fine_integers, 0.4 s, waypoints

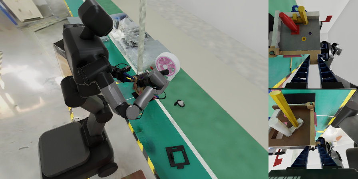R 306 -96 209, -7 72 -69, -100 -9 1, 29. L 281 -40 188, 58 -82 0, 0 0 100, 24. Camera -130 -892 1081, 31 62 -73, 90 -43 1
30559,-9572,20927,-18350,16813,7885,2868,28075,-3974,18776,15151,4786,4835,2389

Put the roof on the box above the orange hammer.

31186,-16029,25420,-17196,17935,7404,3310,28052,-3968,18753,15138,4778,4841,0
